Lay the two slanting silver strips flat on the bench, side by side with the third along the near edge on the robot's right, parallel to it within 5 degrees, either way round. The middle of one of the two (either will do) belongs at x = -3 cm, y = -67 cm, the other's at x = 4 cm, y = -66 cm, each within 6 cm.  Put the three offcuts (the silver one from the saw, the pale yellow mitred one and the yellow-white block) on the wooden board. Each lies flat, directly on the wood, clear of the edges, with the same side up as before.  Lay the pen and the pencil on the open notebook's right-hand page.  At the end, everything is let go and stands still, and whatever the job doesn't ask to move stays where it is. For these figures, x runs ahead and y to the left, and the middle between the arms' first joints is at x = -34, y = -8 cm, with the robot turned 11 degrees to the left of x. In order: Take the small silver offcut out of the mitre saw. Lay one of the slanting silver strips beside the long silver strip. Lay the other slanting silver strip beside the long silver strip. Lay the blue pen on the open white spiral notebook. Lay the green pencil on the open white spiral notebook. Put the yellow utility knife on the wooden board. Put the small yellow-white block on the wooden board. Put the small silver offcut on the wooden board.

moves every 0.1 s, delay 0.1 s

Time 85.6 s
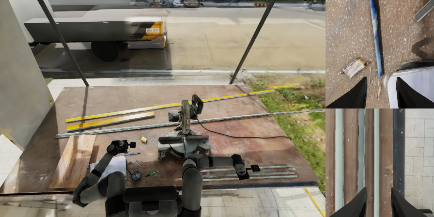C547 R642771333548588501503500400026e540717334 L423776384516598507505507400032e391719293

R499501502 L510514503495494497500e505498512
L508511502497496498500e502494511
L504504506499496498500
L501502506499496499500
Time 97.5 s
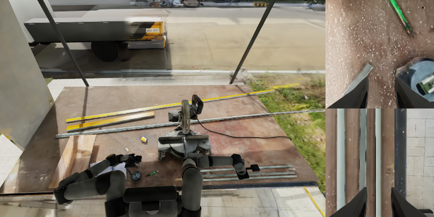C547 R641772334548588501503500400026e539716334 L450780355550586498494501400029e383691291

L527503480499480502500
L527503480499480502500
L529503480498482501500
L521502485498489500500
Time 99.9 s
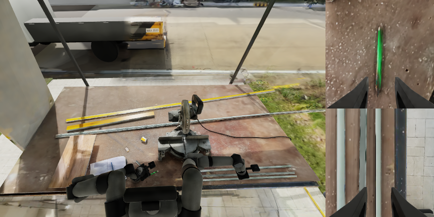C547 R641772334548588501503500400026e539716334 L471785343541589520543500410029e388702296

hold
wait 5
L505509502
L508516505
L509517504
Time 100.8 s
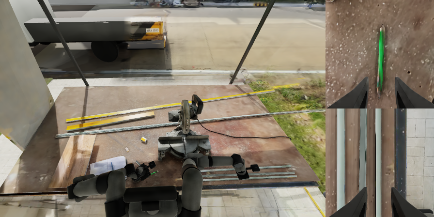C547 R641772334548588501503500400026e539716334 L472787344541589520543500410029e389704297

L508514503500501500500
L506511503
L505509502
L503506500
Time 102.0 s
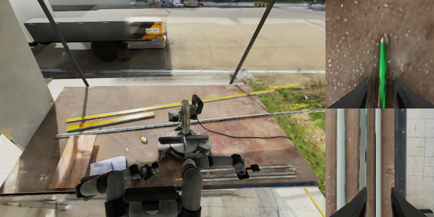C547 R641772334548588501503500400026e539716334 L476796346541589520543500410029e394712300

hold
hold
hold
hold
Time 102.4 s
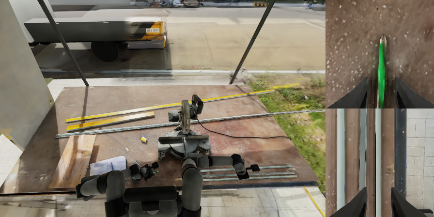C547 R641772334548588501503500400026e539716334 L477796346541589520543500410029e394712300

hold
hold
hold
hold
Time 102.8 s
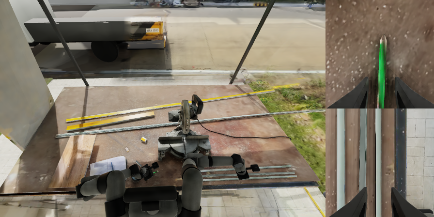C547 R641772334548588501503500400026e539716334 L476796346541589520543500410029e394713300

hold
L500501500
L500502500
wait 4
L500500500500500500494
L500500500500500500494
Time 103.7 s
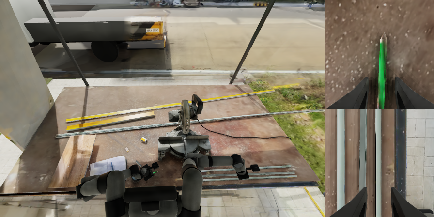C547 R641772334548588501503500400026e539716334 L476796346541589520543500410028e394713300

L500500500500500500488
L500500500500500500488
L500500500500500500489
L500500500500500500492
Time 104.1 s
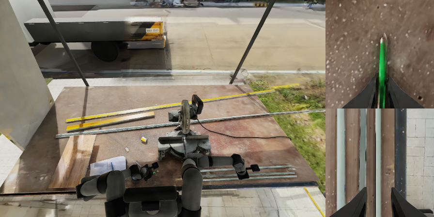C547 R641772334548588501503500400026e539716334 L476796346541589520543500410011e394713300

L500500500500500500494
L500500499499500500495
L500500500500500500495
L500500500500500500495
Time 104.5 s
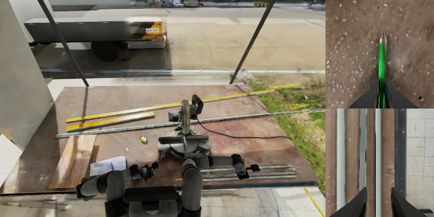C547 R641772334548588501503500400026e539716334 L476796346541589520543500410007e393712300

L497476499500502500504
L494452498
L482451503500510501500
L468468506501517502500
L460482508502520503500
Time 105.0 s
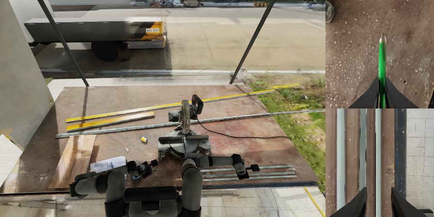C547 R641772334548588501503500400026e539716334 L474782346545588514533498406007e389701299

L464487505501520501500
L465492505500519501500
L462496506500519502500
L464496507501519502500
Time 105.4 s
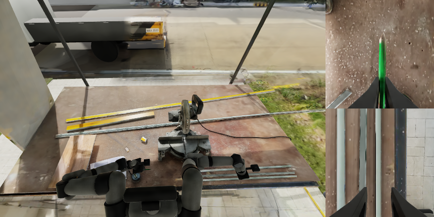C547 R641772334548588501503500400026e539716334 L461777347547588500503499400007e385685296

L465495510502519502500
L465496509501519501500
L465498508501519501500
L465499507501519501500
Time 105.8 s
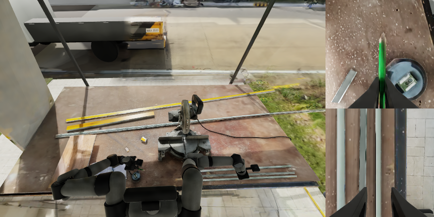C547 R641772334548588501503500400026e539716334 L448776349545589488475499403007e384680294

L467498506501519501500
L467498507501519501500
L469500505500520500500
L471501505500520500500
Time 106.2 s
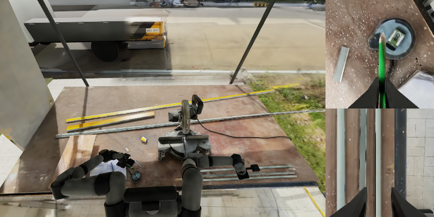C547 R641772334548588501503500400026e539716334 L433775351539589477448500414007e384681295

L472502505500520500500
L472502505500520500500
L472503506500520500500
L472506505500520500500e507526513
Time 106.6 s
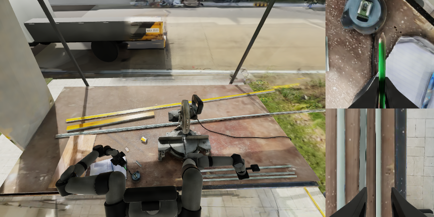C547 R641772334548588501503500400026e539716334 L420775353530589467426500433007e385686299

L473509506500519500500e510526516
L486509501499511500500
L496514499499506500500
L498516502500506499500
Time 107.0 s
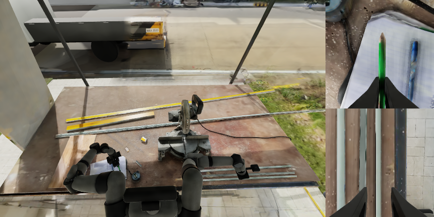C547 R641772334548588501503500400026e539716334 L411779354522589461414499450006e388694304

L494518502500505500500
L497516499500504500500e509508511
L499512500500503499500e509503511
L499507503
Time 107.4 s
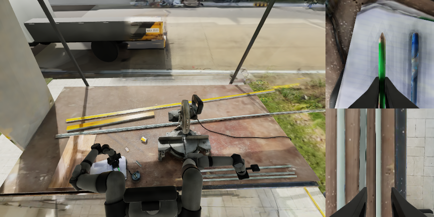C547 R641772334548588501503500400026e539716334 L409786354519589459411498455006e391699308

L500502505501502499500
L501502504
L500505502
L501506502
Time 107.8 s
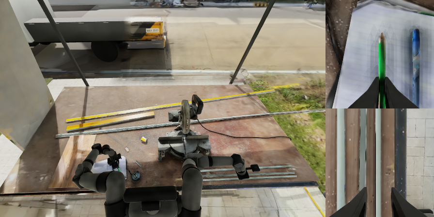C547 R641772334548588501503500400026e539716334 L408788355519589459410499457006e393700310

L501508500e504501505
L502505499e503498504
hold
L501497504
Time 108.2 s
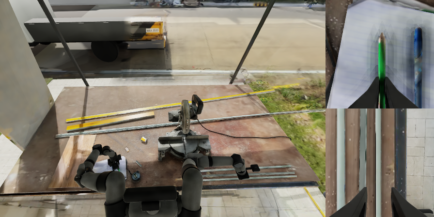C547 R641772334548588501503500400026e539716334 L408791354519589458410499456006e394701311

L501498503
L501499502
L500498501
hold
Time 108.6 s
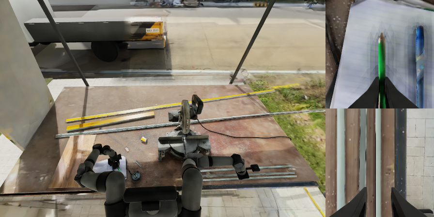C547 R641772334548588501503500400026e539716334 L408790355519589459410499457006e394701312

hold
hold
hold
L500500500500500500539
L500500500500500500539
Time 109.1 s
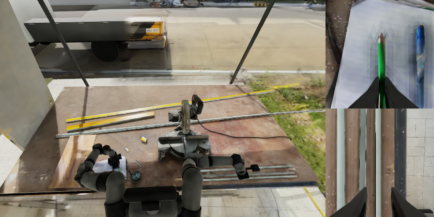C547 R641772334548588501503500400026e539716334 L409790355519589459410500457012e394701312

L500500500500500500526
L500500500500500500507
hold
hold
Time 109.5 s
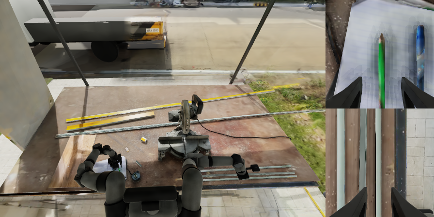C547 R641772334548588501503500400026e539716334 L409790355519589459410500457043e394700311

hold
L502481506503498502500
L505462511506497503500
L504463525513494505500
L502477532517491508500
L505492528516491510500
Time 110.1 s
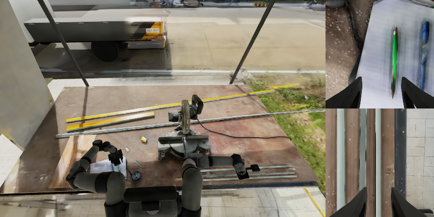C547 R641772334548588501503500400026e539716334 L412779362516594471412501452043e390691307

L507497525515492510500
L507499525514492510500
L508498528515492510500e496504494
L508499529515492510500e498509496
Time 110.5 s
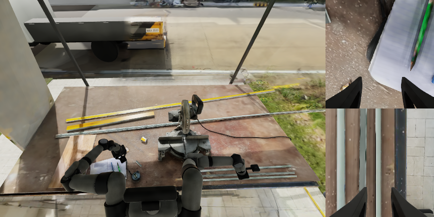C547 R641772334548588501503500400026e539716334 L415777373504600494418500443043e387688304

L508502526514492510500
L508505525513492511500
L512505523512493510500
L511504514507496506500
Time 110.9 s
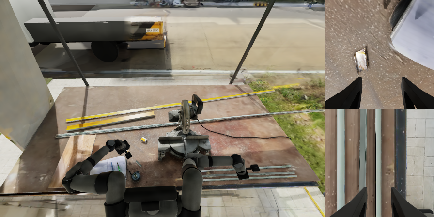C547 R641772334548588501503500400026e539716334 L417776386487598515425500434043e388691304

L505508509504497504500
L501511511504496505500
L503513509503496504500
L502513506502497503500
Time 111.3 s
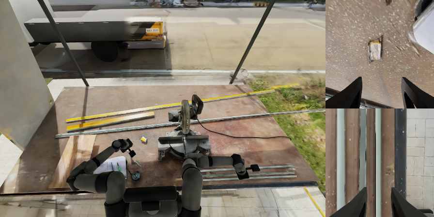C547 R641772334548588501503500400026e539716334 L419778392479595523428501431043e390695306

L499510505502497503500e504515501
L498507503501497502500e503512500
L498507501
L498506503
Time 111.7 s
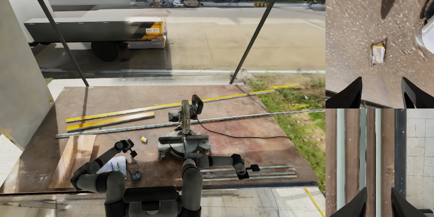C547 R641772334548588501503500400026e539716334 L420781393476594524429500429043e391700307

L496507504
L495509503
L497506502
L499502501
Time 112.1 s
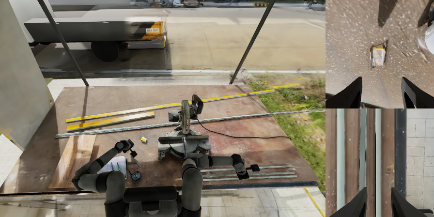C547 R641772334548588501503500400026e539716334 L419784394475594524430500428043e392701308

L499500502
L499500502
L499500502
L498500501
L498501500
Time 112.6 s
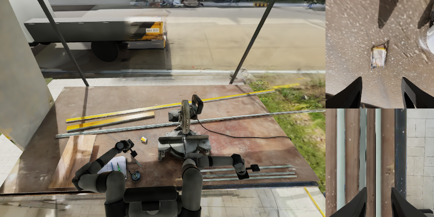C547 R641772334548588501503500400026e539716334 L419784395475594524430500428043e392701308

L498501500
hold
hold
hold
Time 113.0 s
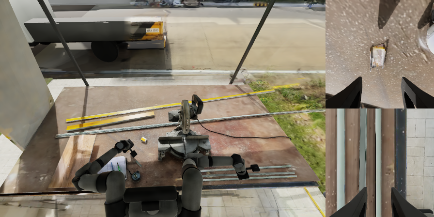C547 R641772334548588501503500400026e539716334 L419784395475594524431500428043e392702308

hold
L500510503
L499518505
L501520504
L503516503
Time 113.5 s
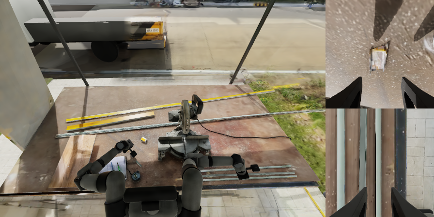C547 R641772334548588501503500400026e539716334 L417790396474594523431499428043e394705309

L502510505
L501508504
L501505502
L501505501
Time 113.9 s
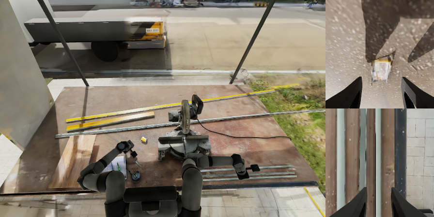C547 R641772334548588501503500400026e539716334 L417793397475594524431500428043e396707310

L500505502
L499507502
L501505501
L502504501
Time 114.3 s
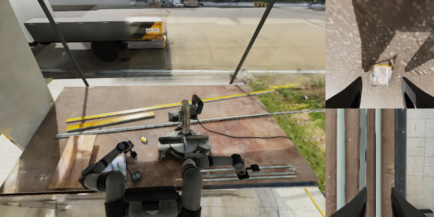C547 R641772334548588501503500400026e539716334 L417795398475594524431500428043e397708311

L501503502
L500502501
hold
hold
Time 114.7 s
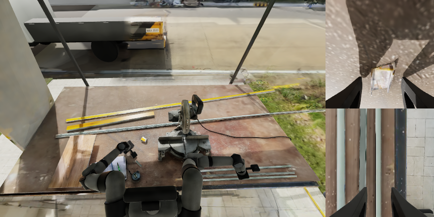C547 R641772334548588501503500400026e539716334 L417796398475594524431500428043e397709311

hold
L501500500500501500494
L501500500500501500494
L500500500500500500488
L500500500500500500488
L501500500500500500488
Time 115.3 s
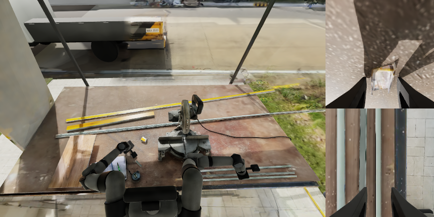C547 R641772334548588501503500400026e539716334 L417796398475594524430500428031e397709311

L500500500500500500488
L500500500500500500488
L500500500500500500488
L500500500500500500494
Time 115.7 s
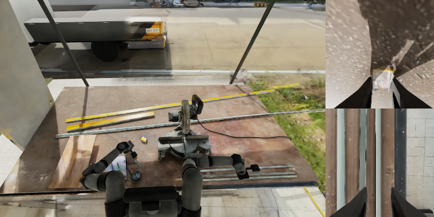C547 R641772334548588501503500400026e539716334 L417796398475594524430500428021e397709311

L500500500500500500494
L500478499500500500494
L498455498500500500504
L486443499500498501500
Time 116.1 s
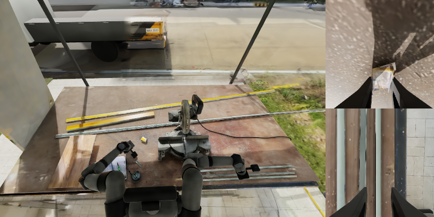C547 R641772334548588501503500400026e539716334 L419792397477594523430500429021e396707310

L471445500501495502500
L463462497500492502500e483479485
L463474495500491501500e486486485
L466484491499492500500
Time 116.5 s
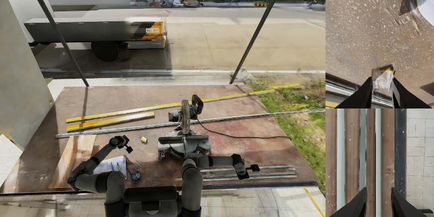C547 R641772334548588501503500400026e539716334 L407770398474593524436502423021e389695305

L466492487498492500500
L463489492499491501500
L462486495500491501500
L476492497500494500500
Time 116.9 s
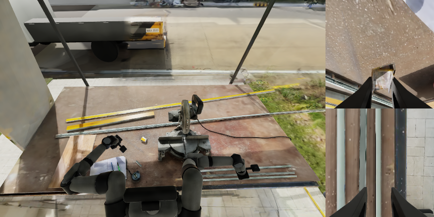C547 R641772334548588501503500400026e539716334 L396768394472594519443499418021e386691302

L474493497501494500500
L469492497501492500500
L459490495500490501500e494495491
L472493497500493501500e496498493
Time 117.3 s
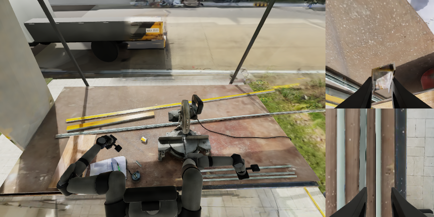C547 R641772334548588501503500400026e539716334 L385765393470594518450500413021e385688299

L476498493499494500500
L471502489498493499500
L461499490498491500500
L459495493499491500500
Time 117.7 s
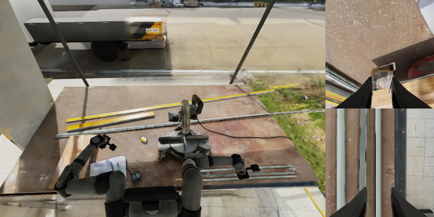C547 R641772334548588501503500400026e539716334 L371764390468594513461500408021e383686298

L463494495500492500500
L463495494500491500500
L463497493500491500500e498506497
L463498493500491500500e498509498
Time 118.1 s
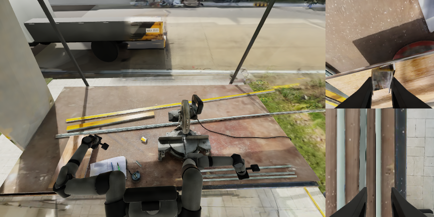C547 R641772334548588501503500400026e539716334 L359761389467594511470501404021e383686297

L463502489498491500500
L478504491497495499500
L481503496499495499500
L474502498500494499500
